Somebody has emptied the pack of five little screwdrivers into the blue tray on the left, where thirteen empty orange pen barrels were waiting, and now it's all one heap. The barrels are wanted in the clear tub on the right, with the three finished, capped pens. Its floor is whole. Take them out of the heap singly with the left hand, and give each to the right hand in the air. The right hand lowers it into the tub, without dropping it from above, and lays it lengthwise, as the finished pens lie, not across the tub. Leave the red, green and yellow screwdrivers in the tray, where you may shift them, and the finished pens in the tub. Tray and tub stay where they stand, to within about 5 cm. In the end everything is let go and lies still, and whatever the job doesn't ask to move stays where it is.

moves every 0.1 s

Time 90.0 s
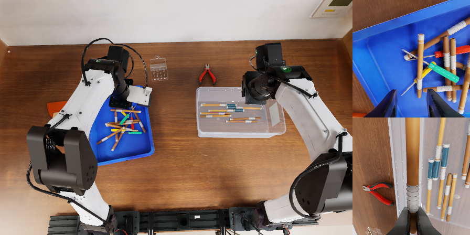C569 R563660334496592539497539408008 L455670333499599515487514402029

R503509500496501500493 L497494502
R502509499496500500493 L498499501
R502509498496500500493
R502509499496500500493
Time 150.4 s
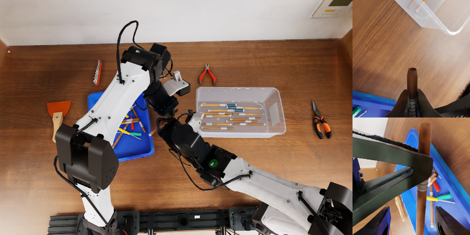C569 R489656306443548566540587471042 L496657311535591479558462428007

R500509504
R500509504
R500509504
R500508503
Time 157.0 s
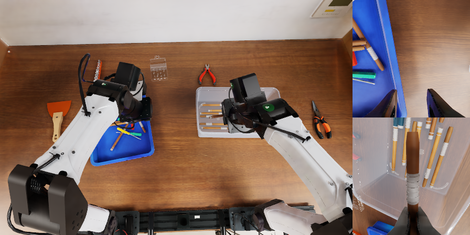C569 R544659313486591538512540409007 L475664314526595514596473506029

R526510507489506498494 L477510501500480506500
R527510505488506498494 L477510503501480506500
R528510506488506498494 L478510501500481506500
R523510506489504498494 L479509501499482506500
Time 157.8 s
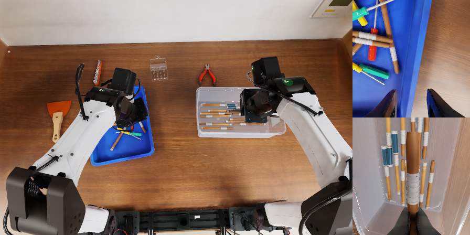C569 R559659314492597523500523403007 L469668314518597519592477532029

R510510502493501499494 L486505501500491505500
R509511502493501499494 L486505501501491505500
R509511502494501499494 L486506501501491505500
R509511502494501499494 L485506500500491505500
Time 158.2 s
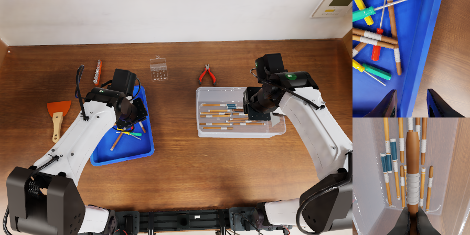C569 R562659315493598520497520402007 L468669314516597520590478538029

R508511501494501499494 L486504501500493505500
R505511501495500499494 L487503501501494505500
R503510500496499500494 L489503501501496505500
R502510499496499500494 L489503500501497504500
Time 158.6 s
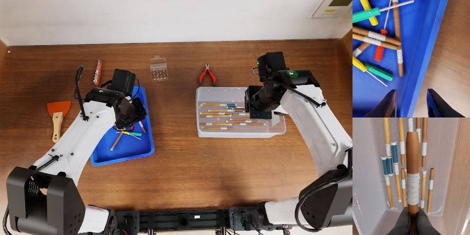C569 R563659316494598519497519402007 L467669315514597520589478540029

R502510499496499500494 L490503500501497504500
R502510500496499500494 L490503500501497504500
R501508500497499500494 L492502501501498504500
R501505500 L494501501
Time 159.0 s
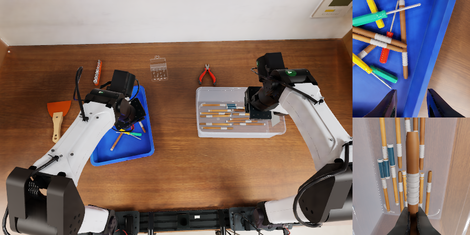C569 R563661316494598516497516401007 L465670315512597521589480542029

L496500500
hold
hold
hold
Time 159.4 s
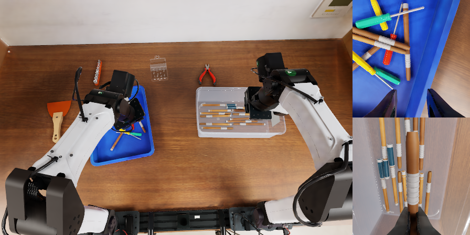C569 R563662316493598516498516401007 L464670315510597522589482542029

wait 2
L500500500500503500500
L498500500500506500500
L495500501501513501500
L493500500501519502500
L494499500502525503500
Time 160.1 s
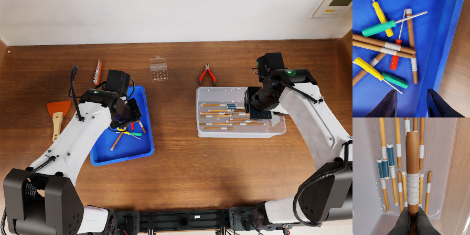C569 R563662316493599516498516401007 L461670315509597522593484534029

L494498500502528503500
L495498499503530503500
L494498499502531502500
L495498499502532502500
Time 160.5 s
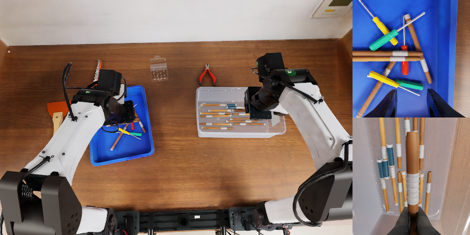C569 R563662316493599516498516401007 L456670316510597522599488509029

L495498499502532502500
L497497499502532502500
L496497500503532502500
L496496502503532502500
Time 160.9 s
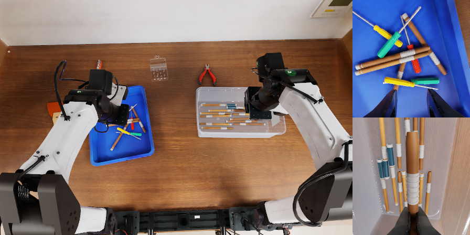C569 R563662316493599516498516401007 L452670315512597520598492481029

L496495502503532502500
L497495503504532502500
L497494506505532501500
L496493507506532501500
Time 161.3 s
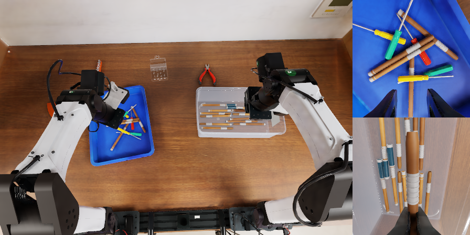C569 R563662316493599516498516401007 L448670314513597519589496455029

L496493507506532501500
L496493508507532501495
L497493508507532501495
L497494508507532501500
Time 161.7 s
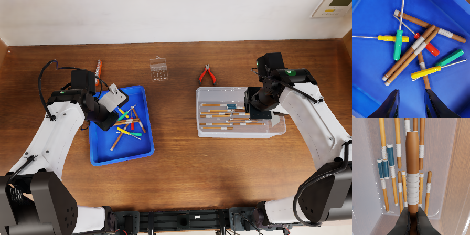C569 R563662316493599516498516401007 L444669315515597520573502432025

L497493508507532501500
L496494508507532501500
L496495508507532501500
L497496508507531500500
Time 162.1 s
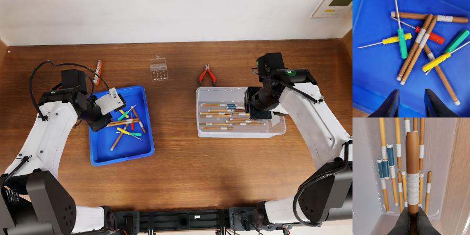C569 R563662316493599516498516401007 L440668316517596522551510415025

L498497508506529500500
L501498508504524499500
L501498507504523499500
L500498507504523499500
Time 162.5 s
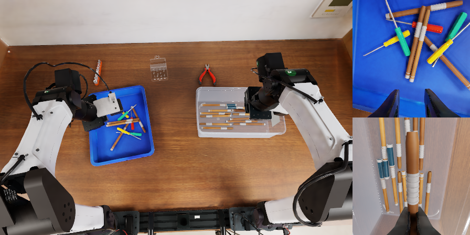C569 R563662316493599516498516401007 L438668316519596522533514407025

L500498507504520498500
L502498508504517498500
L503498508503515497500
L504498508502511497500
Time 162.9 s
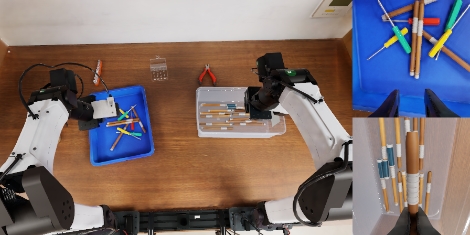C569 R563662316493599516498516401007 L436667316520596522517519403025

L505499508501507496500
L506499507500505496500
L506499507500503495500
L506499507500503495500
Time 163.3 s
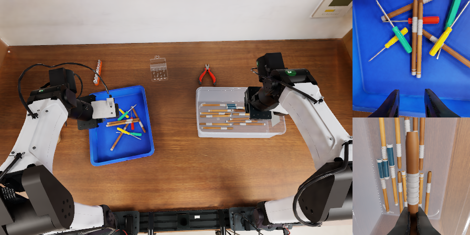C569 R563662316493599516498516401007 L436667317521595522513519403025

L506499507500502495500
L505500505500502496500
L504499503
L502499502
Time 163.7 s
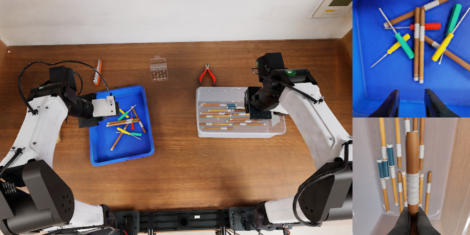C569 R563662316493599516498516401007 L437667318524595521512519403025

hold
hold
hold
hold
R487508499496500501494
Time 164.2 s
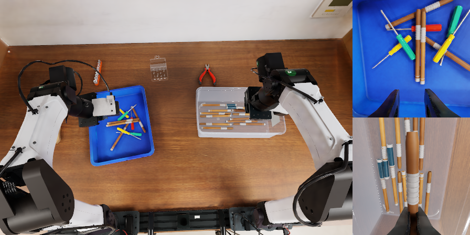C569 R563662315493599515498515401007 L437667319525594522512519403025

R474516498491500502494
R470517500491500502494
R464516500492500502494
R463514499492501502494
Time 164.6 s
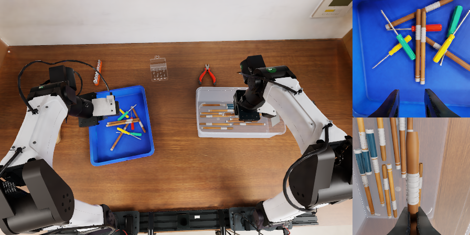C569 R555669314493600503499503400007 L437667319525594522512519403025

R466513499492502502494
R465515497491502501494
R464516495491502501494
R466515495492502501494
